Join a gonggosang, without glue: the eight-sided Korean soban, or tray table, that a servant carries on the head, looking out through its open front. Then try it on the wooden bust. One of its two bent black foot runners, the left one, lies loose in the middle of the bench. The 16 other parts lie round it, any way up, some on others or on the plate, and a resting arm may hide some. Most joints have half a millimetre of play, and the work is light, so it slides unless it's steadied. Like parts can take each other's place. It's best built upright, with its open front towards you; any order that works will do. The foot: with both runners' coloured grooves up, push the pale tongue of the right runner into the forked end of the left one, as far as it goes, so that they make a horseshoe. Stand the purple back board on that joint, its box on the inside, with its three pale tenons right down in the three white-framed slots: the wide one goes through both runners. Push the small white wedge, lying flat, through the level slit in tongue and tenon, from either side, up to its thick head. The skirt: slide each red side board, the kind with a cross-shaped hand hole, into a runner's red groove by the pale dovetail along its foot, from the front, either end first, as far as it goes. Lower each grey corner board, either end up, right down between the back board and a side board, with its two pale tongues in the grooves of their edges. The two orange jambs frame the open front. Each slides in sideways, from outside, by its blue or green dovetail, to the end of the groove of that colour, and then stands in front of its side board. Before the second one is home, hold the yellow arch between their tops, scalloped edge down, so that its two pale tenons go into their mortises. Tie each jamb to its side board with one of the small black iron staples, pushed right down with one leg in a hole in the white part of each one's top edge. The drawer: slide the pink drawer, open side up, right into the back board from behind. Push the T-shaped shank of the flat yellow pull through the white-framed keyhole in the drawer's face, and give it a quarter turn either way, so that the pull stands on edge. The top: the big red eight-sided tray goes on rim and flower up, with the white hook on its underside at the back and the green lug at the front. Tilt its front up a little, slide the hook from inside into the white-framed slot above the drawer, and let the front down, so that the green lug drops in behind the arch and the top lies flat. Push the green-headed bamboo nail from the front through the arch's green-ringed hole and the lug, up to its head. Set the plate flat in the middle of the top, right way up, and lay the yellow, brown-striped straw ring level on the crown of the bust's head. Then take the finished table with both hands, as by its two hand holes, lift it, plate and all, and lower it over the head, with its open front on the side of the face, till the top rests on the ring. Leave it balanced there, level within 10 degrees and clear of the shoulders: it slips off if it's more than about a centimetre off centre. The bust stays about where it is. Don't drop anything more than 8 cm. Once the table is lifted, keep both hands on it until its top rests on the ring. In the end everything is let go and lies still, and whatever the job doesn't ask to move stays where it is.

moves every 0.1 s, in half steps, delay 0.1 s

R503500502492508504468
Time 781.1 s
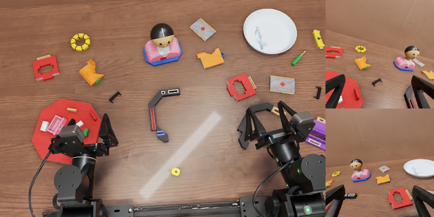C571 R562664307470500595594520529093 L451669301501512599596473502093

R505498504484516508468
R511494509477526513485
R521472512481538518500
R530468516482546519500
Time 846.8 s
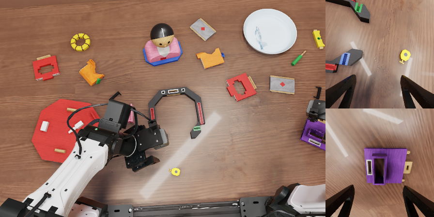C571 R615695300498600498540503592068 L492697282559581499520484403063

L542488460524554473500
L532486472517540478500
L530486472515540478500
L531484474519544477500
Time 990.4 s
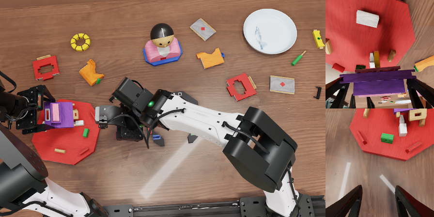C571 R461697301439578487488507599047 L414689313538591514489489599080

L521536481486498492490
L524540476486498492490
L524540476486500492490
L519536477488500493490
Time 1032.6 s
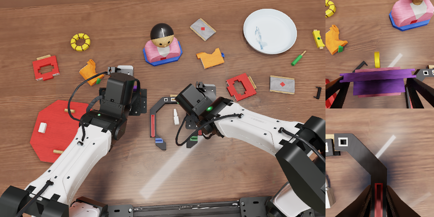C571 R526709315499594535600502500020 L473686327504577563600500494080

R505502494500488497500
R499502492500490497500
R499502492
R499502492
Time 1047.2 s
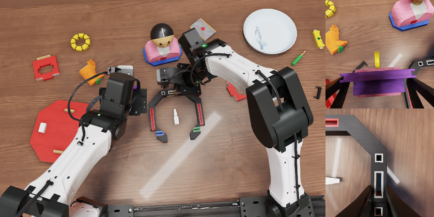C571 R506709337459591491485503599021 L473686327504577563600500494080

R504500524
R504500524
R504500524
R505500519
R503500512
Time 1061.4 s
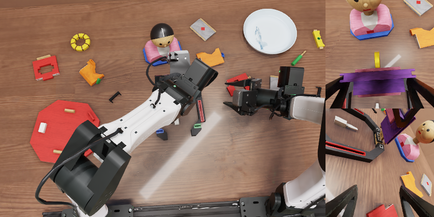C571 R546699331416545531499442581059 L509687337496579561600502505080

hold
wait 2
L497500500
L496502502
L496504502
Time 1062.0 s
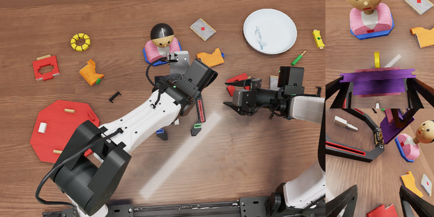C571 R546699331416545531499442581059 L509688337496579561600502505080

L496504502
L496506502
L496508502
L496508502
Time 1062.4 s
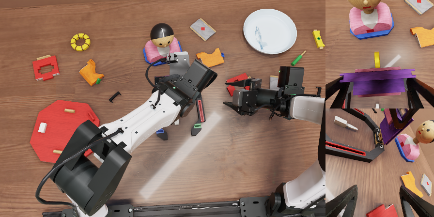C571 R546699331416545531499442581059 L509688337496579562600501505080

L494508501
L494508501
L494506501
L494508501
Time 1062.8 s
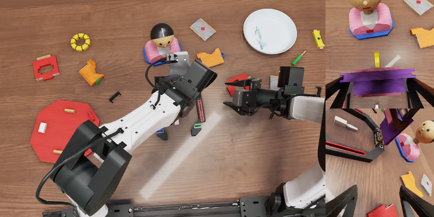C571 R546699331416545531499442581059 L509689337496578562600501505080

L494506501
L496506499
L498506499
L500506497
L500506497
L500506497
L500506497
L500506497
L500506497
L500506497
L500506497
L500506497
L498506499
L498506499
L500506497
L500506497
L500506497
L501500496
L505494494
L502488494
L501482496
L501480498
L501480498
L503480500
L503480500
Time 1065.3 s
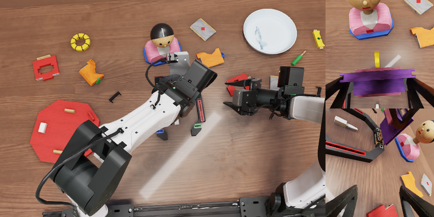C571 R546699331416545531499442581059 L509689337496578562600501505080

L503480500
L504482501
L505482504
L506482505
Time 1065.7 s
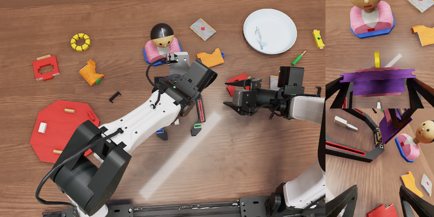C571 R546699331416545531499442581059 L508688337495579561600503505080

L506482505
L506482505505500497490
L506484505
L505486507
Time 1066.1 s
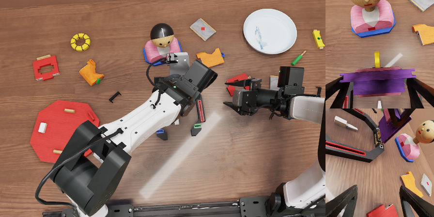C571 R546699331416545531499442581059 L508688336494580560600503505080

L505484507
L503486505
L503486505
L502490507
L501494506
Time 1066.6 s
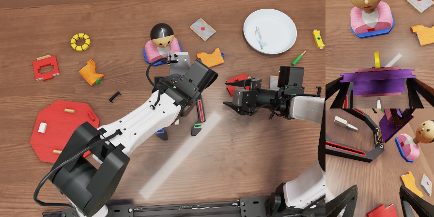C571 R546699331416545531499442581059 L509687336495579561600503505080

L501496506
L502496504
L502496504
L500496503
hold
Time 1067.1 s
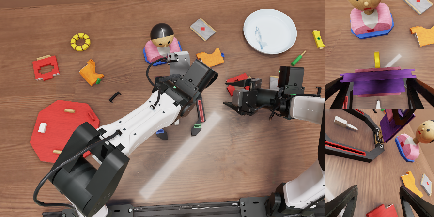C571 R546699331416545531499442581059 L509687336496579561600502505080

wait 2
L495502503
L491506508501496498490
L491506505
L492510501
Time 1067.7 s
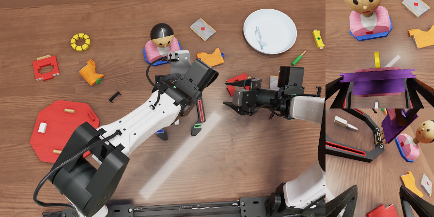C571 R546699331416545531499442581059 L509686337497578562600501505080

L491510498
L491510498
L491510498
L491510498
L491510498
L493510499
L493510499
L494510498
L495510496
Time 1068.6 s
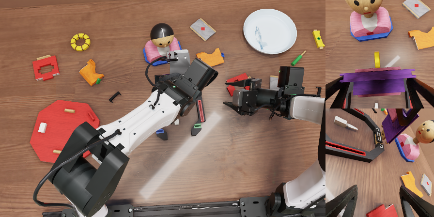C571 R546699331416545531499442581059 L509686337496578562600500506080

L497510498
L497510498
L497510498
L498510496
L498510496
L498508496
L497508498
L498506499
L498506499
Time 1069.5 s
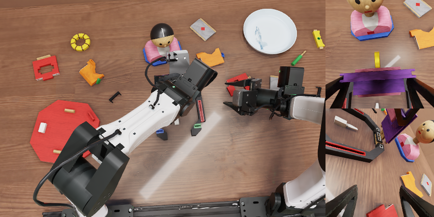C571 R546699331416545531499442581059 L509687337496578562600501506080

L500502500
hold
L500504500
L498506499497500500490
L498506499
L500506500
L500504500
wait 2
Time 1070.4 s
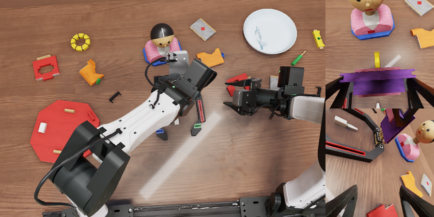C571 R546699331416545531499442581059 L508687337496579562600501506080

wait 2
L503502500
L503504500497504500490
L503504500
L503506500
L503506500
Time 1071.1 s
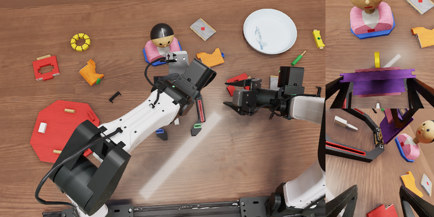C571 R546699331416545531499442581059 L508688337496579561600501506080

L501508498
L501508498
L501510498
L501508498
L501508498
L501508498
L501508498
L500508497
L500508497
L500508497
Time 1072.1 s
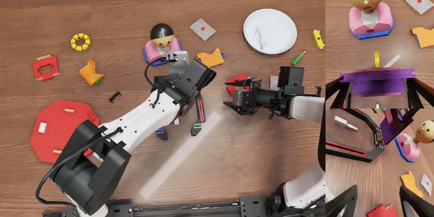C571 R546699331416545531499442581059 L509688337496579561600501505080

L500508497
L501502496
L502496494
L502490494
L502484494500500500490
L504484495
L504484495
L504484495
L502484497
L501484496
L502484497
L501484498
L502484501
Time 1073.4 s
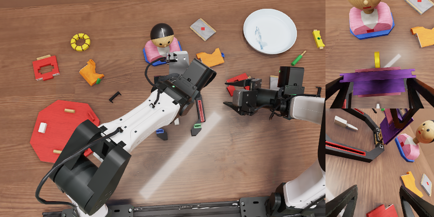C571 R546699331416545531499442581059 L508688337496579561600501505080

L503484502
L503484502
L505486504
L505486504
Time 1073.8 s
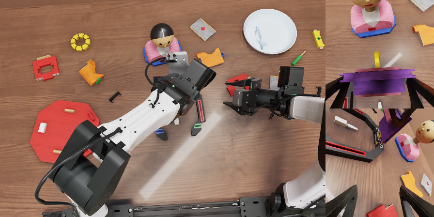C571 R546699331416545531499442581059 L508689337495580560600503505080

L505486504
L505486504
L505488504
L505488504
L503492505
L503494505
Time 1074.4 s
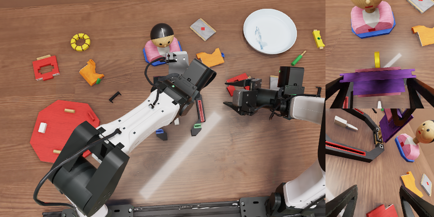C571 R546699331416545531499442581059 L508688336495580560600502505080

L502494504
L502496504
L502496504
L502496504
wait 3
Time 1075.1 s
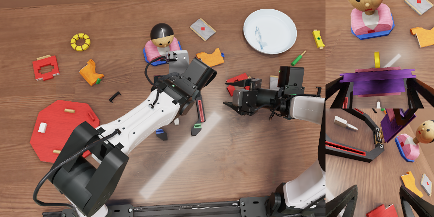C571 R546699331416545531499442581059 L508687337496579561600501505080

hold
L496504502
L492506504498500499490
L490508503
L493510499
L494510498
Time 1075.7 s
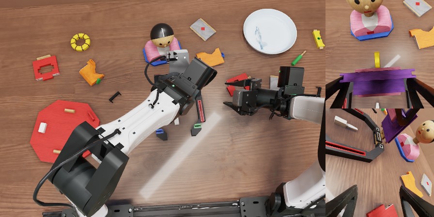C571 R546699331416545531499442581059 L509686337496579561600501505080

L494510498
L494510498
L494510498
L494510498
L495510496
L495508496
L498508496
L497508498
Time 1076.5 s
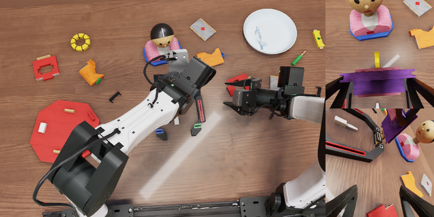C571 R546699331416545531499442581059 L509687338497579561600500505080

L495508496
L495508496
L498506496
L498506496
L498506496
L498504496
hold
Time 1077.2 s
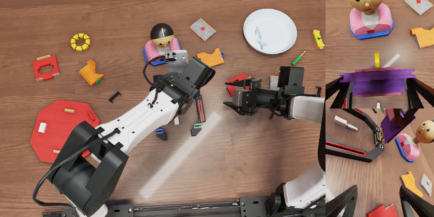C571 R546699331416545531499442581059 L508687337497580560600500505080

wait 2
L500502500500502500490
L501506498
L501508498
L500508500
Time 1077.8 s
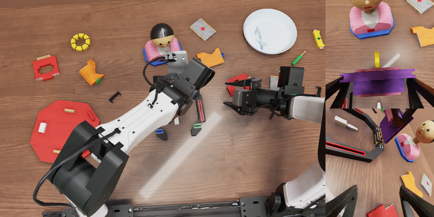C571 R546699331416545531499442581059 L508688337497580560600501504080

L502508501
L502510501
L502510501
L501510498
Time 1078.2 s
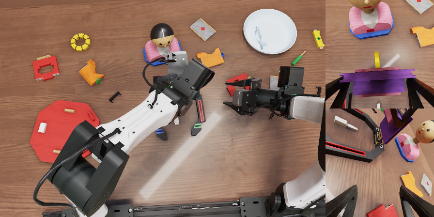C571 R546699331416545531499442581059 L508688337497579561600500504080

L501510498
L500510500
L498510499
L501510498
L500510497
L498508499
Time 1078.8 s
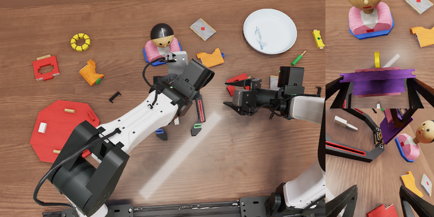C571 R546699331416545531499442581059 L508688337498579561600500504080

L500508497
L500508497
L500508497
L498508499
L500508497
L500508497
L498508499
L500508497
L502502497
L504496495498502499490
L504490495
L504486495
L504484495
L504484495
L502484497
L502484497
L502484497
L504482498
L504482501
L505484504
L505484507
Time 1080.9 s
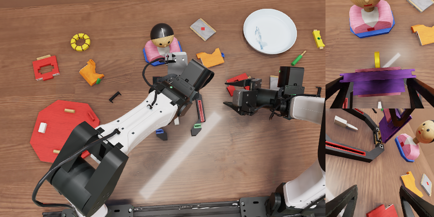C571 R546699331416545531499442581059 L508688336497580560600501503080

L505486507
L505486507
L505486507
L505488507
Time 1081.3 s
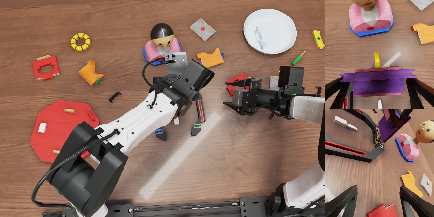C571 R546699331416545531499442581059 L508688336497581559600501503080

L503488505
L503488505
L501488506
L501492506
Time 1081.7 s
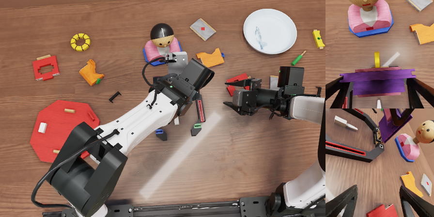C571 R546699331416545531499442581059 L508688336498581559600500503080

L499496504
hold
hold
L497500500504502501490
L496504499507504501490
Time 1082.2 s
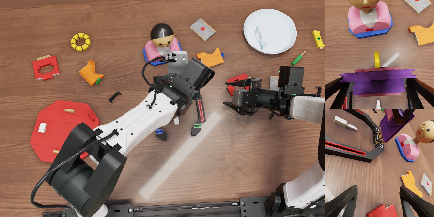C571 R546699331416545531499442581059 L509687337499580560600499503080

L489510491508504503490
L481526479503506510490
L477534477496504512490
L481532482494502511490
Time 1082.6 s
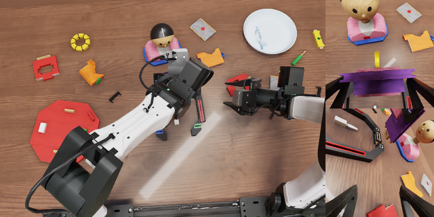C571 R546699331416545531499442581059 L509684338502576566600496501080

L484528485495502509490
L484526485495502509490
L484528485494500508490
L487522487495500506490
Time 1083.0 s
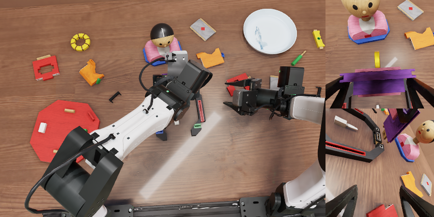C571 R546699331416545531499442581059 L508686337501576565600498500080

L492514491
L495510493
L498504499
hold
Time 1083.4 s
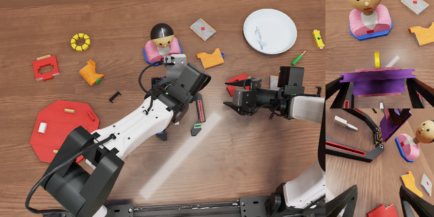C571 R546699331416545531499442581059 L507688336500577564600500500080

hold
L501502498
L504502498
L504502498
L504502498
L504504498
L504502498
L504502498
L504504498
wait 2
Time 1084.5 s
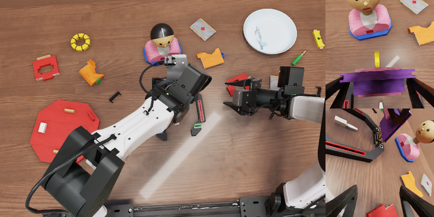C571 R546699331416545531499442581059 L508688335500577564600501499080

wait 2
L499504502497498500490
L496506502
L498504503
L499502504
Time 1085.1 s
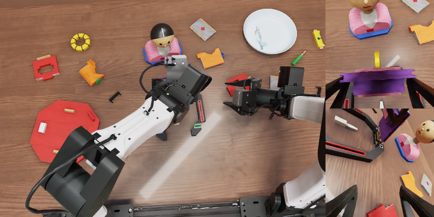C571 R546699331416545531499442581059 L507688335500577564600501500080

L499504504
L499504504
L499502504
L501502506
L502502504
L503500502
L503500502
hold
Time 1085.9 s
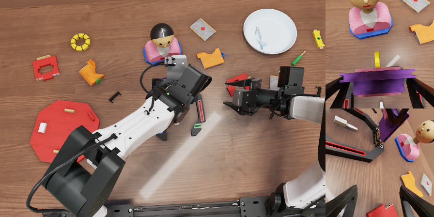C571 R546699331416545531499442581059 L507689335499577563600501500080

hold
hold
hold
L502496501
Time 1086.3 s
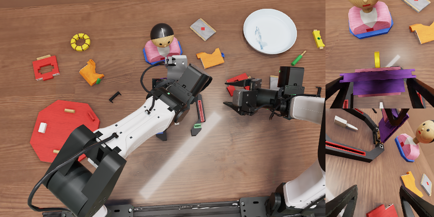C571 R546699331416545531499442581059 L507689335499578563600501500080

L502496501
L503498502
L503498505
L504500508501498498490
L504502508
L502502507
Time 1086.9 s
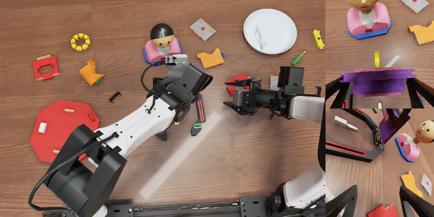C571 R546699331416545531499442581059 L508689336500577563600500500080

L502504507
L501504506
L500504503
L499504502
